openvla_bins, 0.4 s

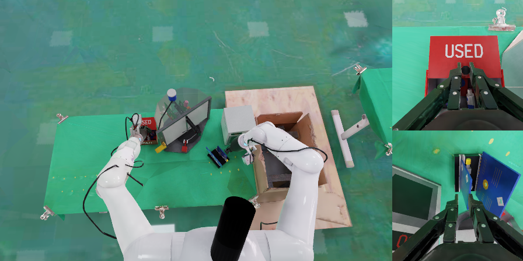R 172 106 1396, -23 24 94, -78 53 -33, 17. L -306 -19 1498, -3 -27 96, 100 -8 1, 14. Camera 1468, -1 -38 -93

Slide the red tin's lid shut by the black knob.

128 128 128 128 128 128 47 129 153 117 128 128 127 0
